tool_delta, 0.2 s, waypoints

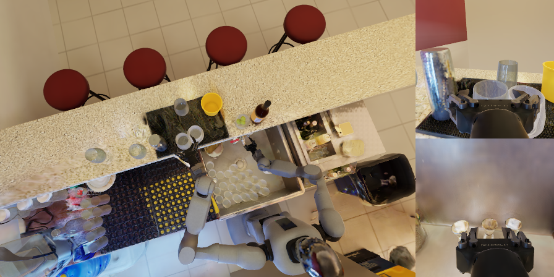R 319 1832 324, -34 54 77, 91 0 40, 54. L -143 1220 219, -44 26 86, 89 0 45, 99. Camera 1949, 0 98 18, 100 0 0

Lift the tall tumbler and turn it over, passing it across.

R513501491499498501501 L499499502500500500460
